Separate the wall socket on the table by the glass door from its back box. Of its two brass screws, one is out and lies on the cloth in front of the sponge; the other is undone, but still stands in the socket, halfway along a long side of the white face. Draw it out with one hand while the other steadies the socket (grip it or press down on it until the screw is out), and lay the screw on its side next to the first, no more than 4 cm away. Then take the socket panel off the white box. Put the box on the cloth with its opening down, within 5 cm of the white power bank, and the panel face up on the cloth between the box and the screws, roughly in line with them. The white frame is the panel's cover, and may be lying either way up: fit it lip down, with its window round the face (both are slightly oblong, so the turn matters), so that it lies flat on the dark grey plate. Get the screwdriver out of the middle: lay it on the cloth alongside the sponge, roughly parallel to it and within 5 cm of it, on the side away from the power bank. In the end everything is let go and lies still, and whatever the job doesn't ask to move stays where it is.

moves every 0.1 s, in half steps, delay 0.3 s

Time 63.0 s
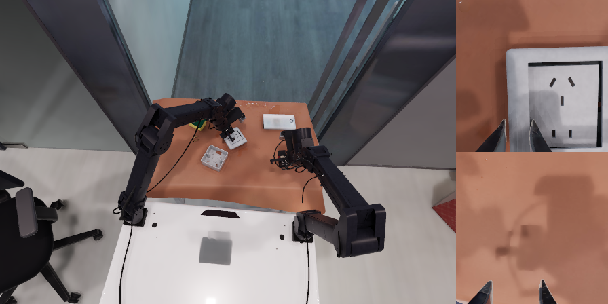C563 R564717359494591541599500515034 L505736400523595520552505414017

L494502500
L494502502
L494504502
L496504502
L496504502
L496502502
L496502502
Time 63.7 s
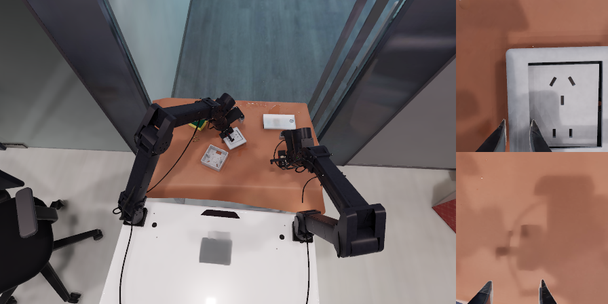C563 R564717358494591541599500515034 L504736400524595520552505414017

L496502502
L496502502
L496502502
L498502502
hold
L496502502
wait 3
L498498502
L498494502
L496494500
L500492498
L506490498
L508492497
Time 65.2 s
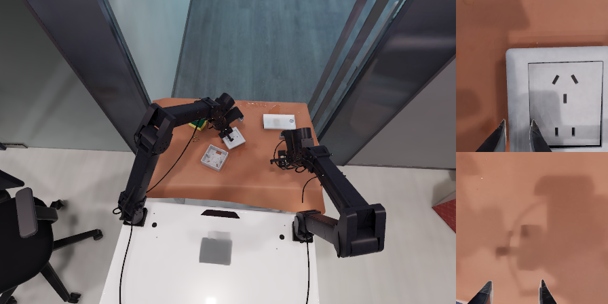C563 R564717358494591541599500515034 L502737400522596520552506415017

L510492497
L510492499
L510490499
L510492497
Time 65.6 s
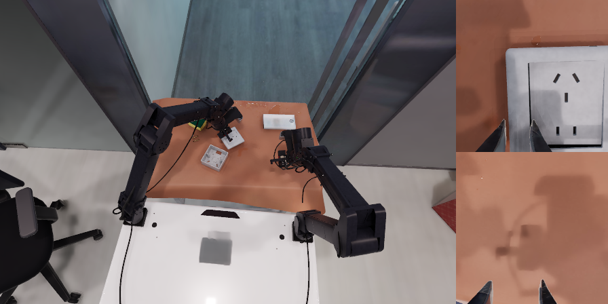C563 R564717358494591541599500515034 L502737400521596520552506415017

L510492497
L510492499
L508492501
L508494501
L506494502
L506494504
L506494504
L506496502
L504498502
L504498502
hold
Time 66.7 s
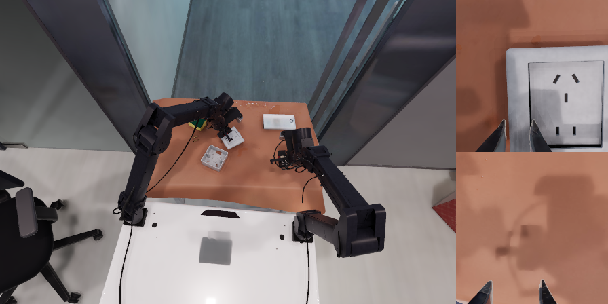C563 R564717358494591541599500515034 L502736400521596520552506415017

hold
hold
L500500498
L498500496
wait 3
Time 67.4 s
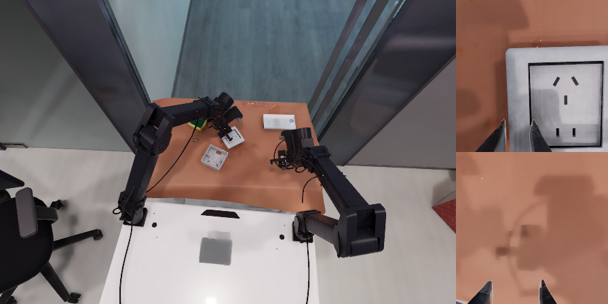C563 R564717358494591541599500515034 L502736400522595520552506415017

hold
L500504498
L500506498
L500506498
L500504498
hold
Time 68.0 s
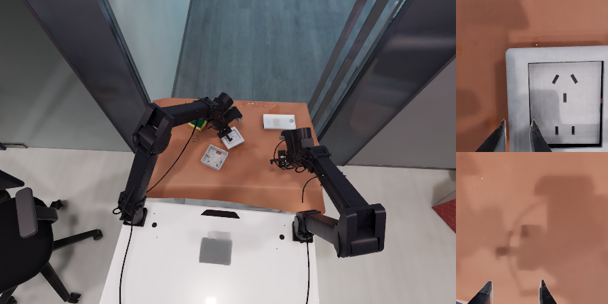C563 R564717358494591541599500515034 L502736400522595520552506415017

hold
hold
L500502500500502500514
L500502500500502500510
L500502500500500500507
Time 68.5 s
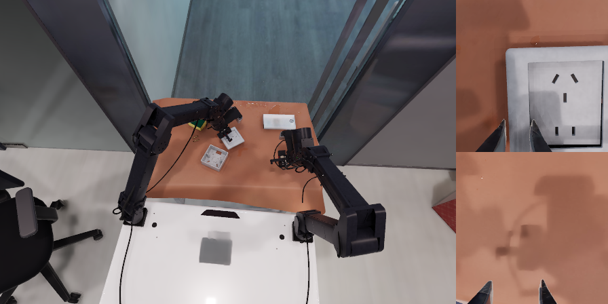C563 R564717358494591541599500515034 L502737400522595520552506415017

hold
hold
hold
L498460500
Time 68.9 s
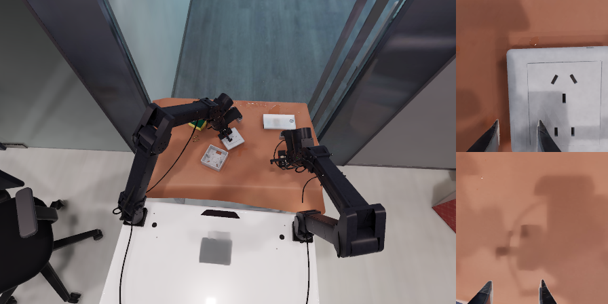C563 R564717358494591541599500515034 L502737400523595520552506415026

L498420500
L500430500
L498468498
L495504492
L496506496
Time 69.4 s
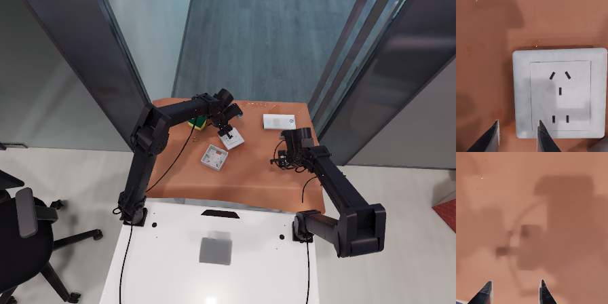C563 R564717358494591541599500515034 L503726401524595522552506415026

L498504498
L498504498
L498504498
hold
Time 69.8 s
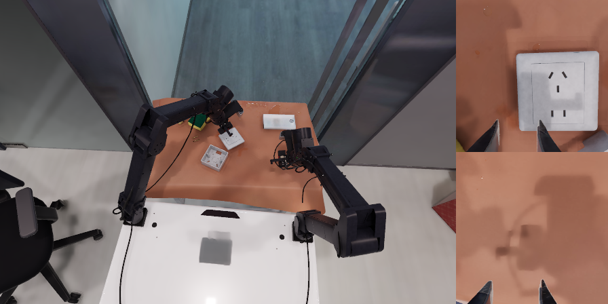C563 R564717358494591541599500515034 L502726400523595521552506415026

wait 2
L486498477502488496500
L471496454505474492500
L468488444509466487500
L473482452513462483500
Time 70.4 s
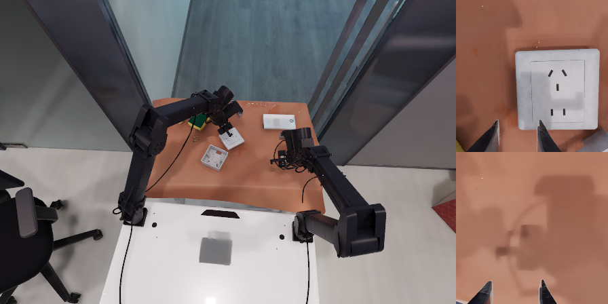C563 R564717358494591541599500515034 L501728398522596520553506415026

L473484452513460483500
L471486452511460483500
L473486456511464483500
L476488464509468485500
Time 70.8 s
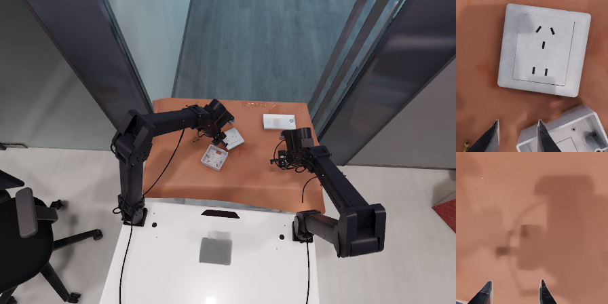C563 R564717358494591541599500515034 L493727386522593529570506429026

L482490471509472489500
L491492487507482491500
L493492490506486494500
L491492491506486494500
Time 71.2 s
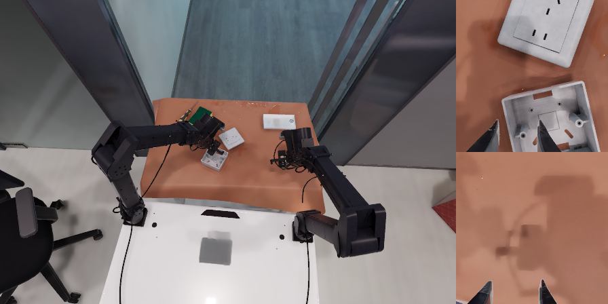C563 R564717358494591541599500515034 L488726376522590538582503443026

L491492487506488494500
L491494489504488494500
L493494492504490496500
L493494492504490496500
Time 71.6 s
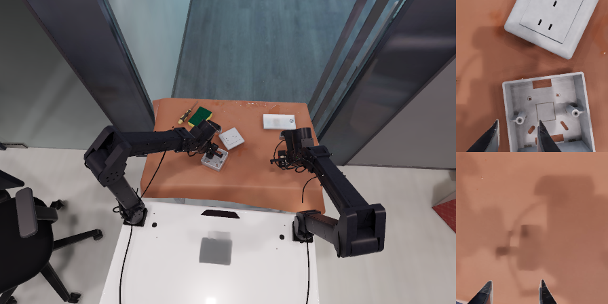C563 R564717358494591541599500515034 L486725373522589541586502450026

L493494492504490496500
L493494492504490496500
L496496498504494496500
L498496502504496498500
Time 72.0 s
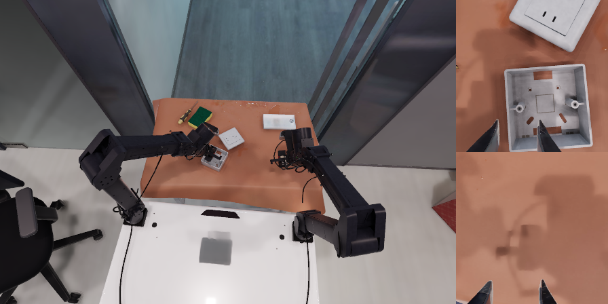C563 R564717358494591541599500515034 L485725371521588543588501453026

L500496506
L502494506
L502496504
L502496504
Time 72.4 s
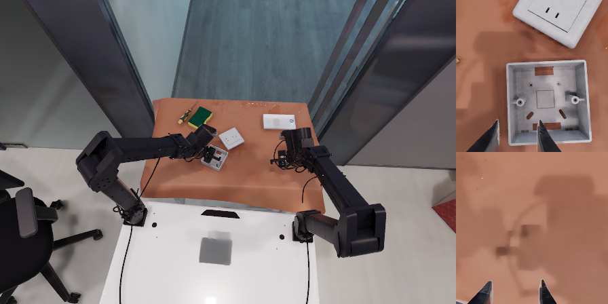C563 R564717358494591541599500515034 L484725370521587544590501456026

L500496504
hold
hold
hold
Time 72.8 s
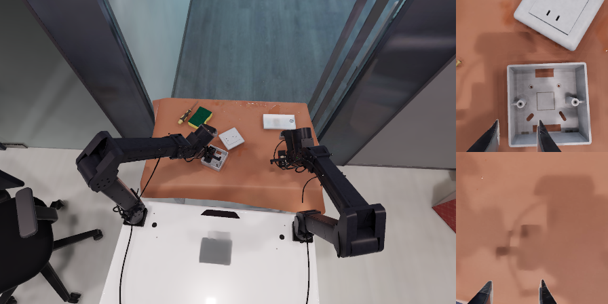C563 R564717358494591541599500515034 L485724370521587545590501456026

hold
L502520524
L503534542
L505540548
L511528539500502498500
L510518525
